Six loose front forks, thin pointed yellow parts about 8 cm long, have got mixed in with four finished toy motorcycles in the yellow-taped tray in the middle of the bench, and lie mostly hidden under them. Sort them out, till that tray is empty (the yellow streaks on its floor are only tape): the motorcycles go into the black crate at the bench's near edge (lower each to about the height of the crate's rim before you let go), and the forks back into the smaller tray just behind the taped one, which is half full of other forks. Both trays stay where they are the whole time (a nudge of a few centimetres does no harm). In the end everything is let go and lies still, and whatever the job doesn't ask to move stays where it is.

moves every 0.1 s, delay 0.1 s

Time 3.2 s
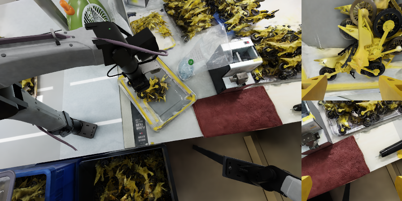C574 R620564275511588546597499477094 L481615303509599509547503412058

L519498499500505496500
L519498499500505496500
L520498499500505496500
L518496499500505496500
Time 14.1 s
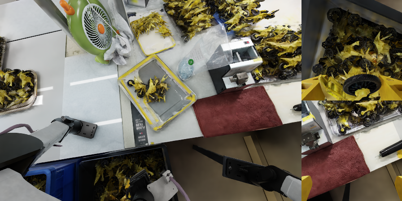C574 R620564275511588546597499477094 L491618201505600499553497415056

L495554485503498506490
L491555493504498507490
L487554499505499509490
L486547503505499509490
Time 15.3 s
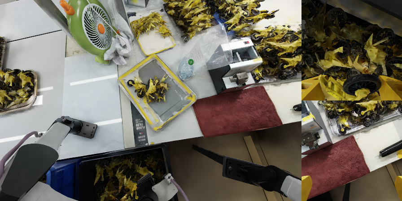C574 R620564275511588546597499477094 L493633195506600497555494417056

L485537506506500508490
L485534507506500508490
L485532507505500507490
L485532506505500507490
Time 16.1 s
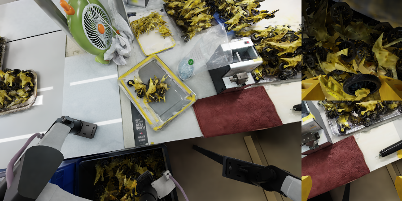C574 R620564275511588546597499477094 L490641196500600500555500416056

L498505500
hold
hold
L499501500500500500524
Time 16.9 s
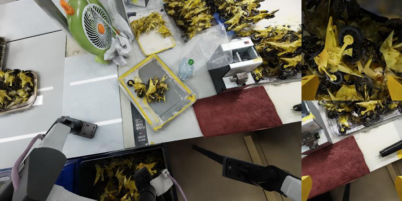C574 R620564275511588546597499477094 L489643196499600501555501416078

hold
L501485502500498499500
L501470504499495498500
L503456506499493496500
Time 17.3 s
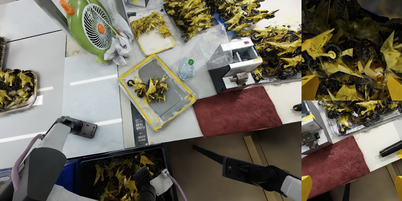C574 R620564275511588546597499477094 L488643196498600501556503417078

L508443506497491493500
L514433508495491490500
L518430511494491488500
L518437522495490488500
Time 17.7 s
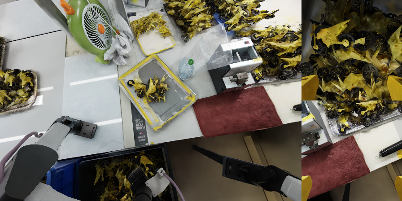C574 R620564275511588546597499477094 L485634199496600503560505420078

L517444531496490489500
L514454539497490490500
L510463544498491491500
L506474549499491492500
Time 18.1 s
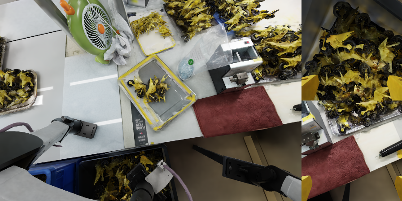C574 R620564275511588546597499477094 L489620209503600498570497428078

L505481550499492493500
L506484550499493493500
L506484549499494492500
L506484548499495492500
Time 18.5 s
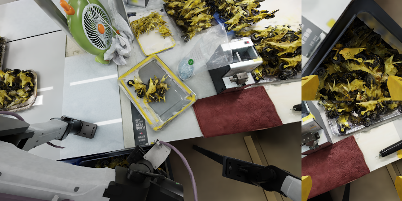C574 R620564275511588546597499477094 L490620224506600498577494437078

L505484547499495492500
L505484547499496492500
L504485547499496493500
L504485546499496493500
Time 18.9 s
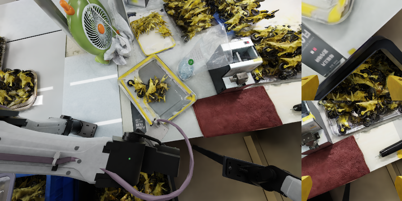C574 R620564275511588546597499477094 L491620238510600498582491443078

L504485546499496492500
L503485545499496492500
L503485545499496492500
L503485545499496492500
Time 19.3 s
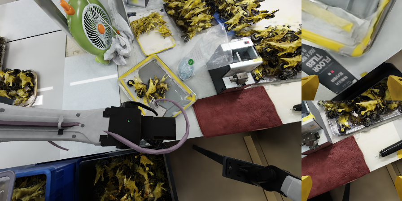C574 R620564275511588546597499477094 L492620254514599498587487452078

L503485545500496493500
L503485545500496493500
L504485545500496492500
L505486546500496492500
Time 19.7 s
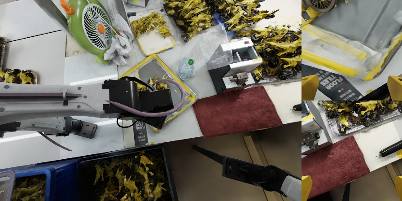C574 R620564275511588546597499477094 L492620269517599498590484460078

L505487546500496492500
L506487546500496493500
L508488547500496493500
L510489548500496493500
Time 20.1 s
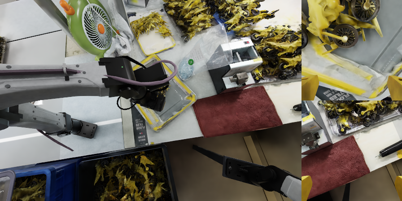C574 R620564275511588546597499477094 L491620283520598498593480468078

L511488548501496492500
L511487534502498493500
L511486532502498493500
L511486531501498493500
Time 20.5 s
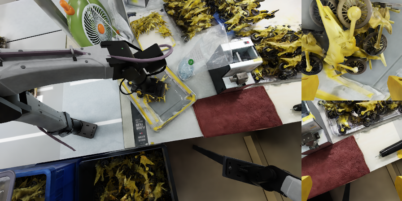C574 R620564275511588546597499477094 L492621293523597499594477474078

L510487535501498493500
L508487527502499494500
L509486523502500494500
L510486521503500494500
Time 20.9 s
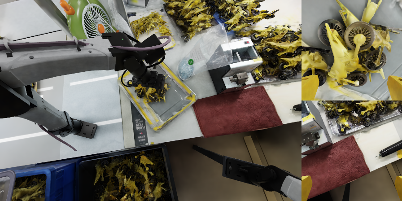C574 R620564275511588546597499477094 L492621300525597498594475478078

L509486523503499494500
L507487522503499495500
L507486521502500495500
L508486520502500495500
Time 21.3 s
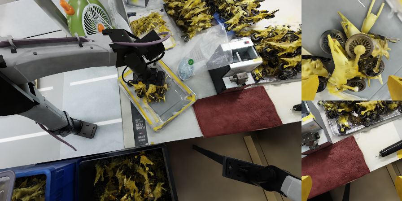C574 R620564275511588546597499477094 L493621304526596499594474480078

L507486520502500495500
L506487518502500496500
L505487516503500496500
L505487513503501496500
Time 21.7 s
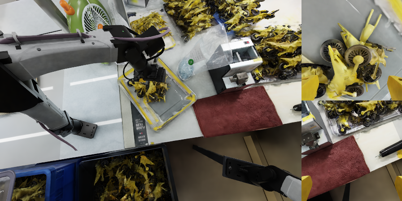C574 R620564275511588546597499477094 L494621307528596499594473481078

L504487511503501497500
L505487511503501497500
L505487511503501497500
L505487511503501497500
L502490508502501497500
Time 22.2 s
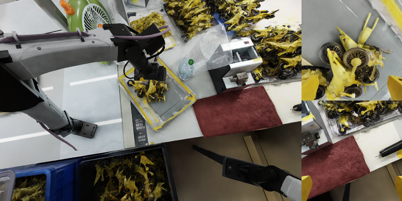C574 R620564275511588546597499477094 L495620308529596500594472481078

L500494505
L500496502
L501496500
L501496499
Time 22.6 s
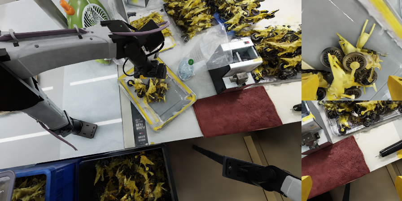C574 R620564275511588546597499477094 L495619310530595501593471480078

L500497499
L500497499
L500497500
L500497500
L500498500
L500498500
L500498500
L500498500
L500498500
L500498500
L501507499499498504493
L503515499498496508493
L504516500498496507500
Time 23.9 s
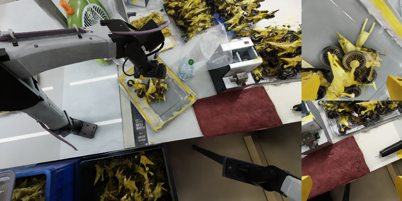C574 R620564275511588546597499477094 L495617309529596500594471480072

L504526500498495509500
L501530497497495511500
L502529497498496511500
L503527497498496510500
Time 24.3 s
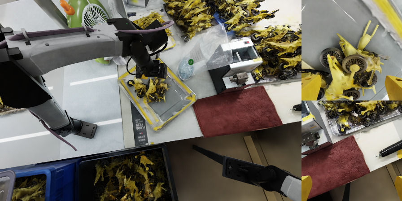C574 R620564275511588546597499477094 L496621310524597498596476484072

L502523498499497508500
L502523498499497507500
L501523497499498507500
L501524496499499507500
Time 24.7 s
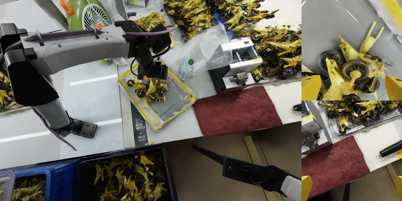C574 R620564275511588546597499477094 L496624310521598498597479486072

L500523496499499507500
L500521496499499506500
L500518497499499505500
L500517497500499505500
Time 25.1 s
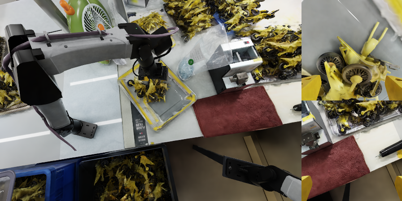C574 R620564275511588546597499477094 L496625310519598497597480486072

L499516496500499505500
L499516496500499505500
L499516496499499505500
L499515497499499504500
L499510499
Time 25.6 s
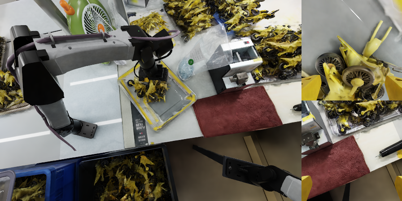C574 R620564275511588546597499477094 L496629309516599497598484487072

L500503500
hold
hold
hold
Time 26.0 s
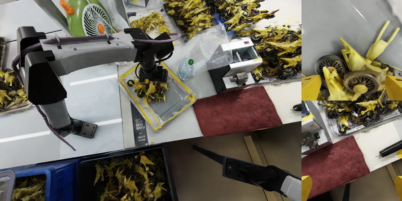C574 R620564275511588546597499477094 L496630309515599497598485488072

hold
L500500500500500500460
L500500500500500500460
L500500500500500500460
L500500500500500500460
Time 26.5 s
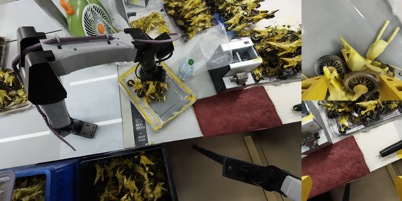C574 R620564275511588546597499477094 L496630309515599497598485488055

L500500500500500500460
L505482503503500496490
L509465505505500491490
L514448508508500487490
L516434509510500484490
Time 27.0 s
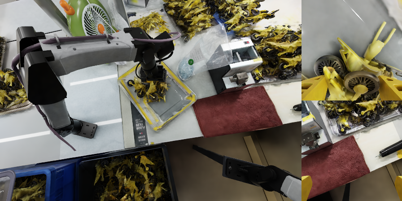C574 R620564275511588546597499477094 L497627309517598498598483487055

L514440508509500486490
L508456505506500490490
L503475501503500495490
L500484500502500497490
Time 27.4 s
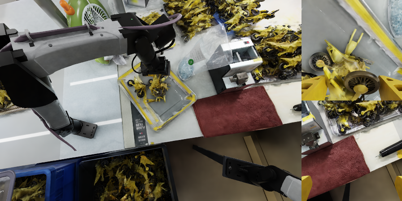C574 R620564275511588546597499477094 L501616312527596504596474486055

L500484500502500497490
L500484500502500497490
L500485500502500497490
L500486500502500497490
L500491500
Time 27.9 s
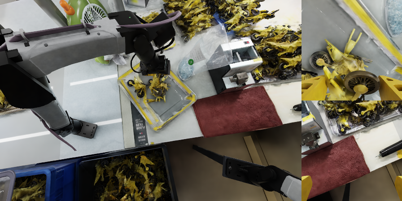C574 R620564275511588546597499477094 L501613312529596506595472486055

L500497500
L500502499
L500503499
L500503500
L499503500
L499503500
L499503500
L499503500
L499503500
L499503500
L495503486500502501490
L491504472500505502490
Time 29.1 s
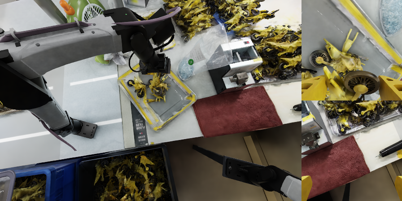C574 R620564275511588546597499477094 L501612311530595507595471485055

L488502460500506504490
L489499457500507503490
L488499459501506503490
L486501460501505503490
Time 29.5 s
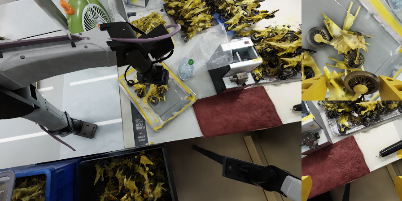C574 R620564275511588546597499477094 L498612297527596504594475477055

L486503461501505503490
L486503461500505503490
L486503461500505503490
L486503461500505504490
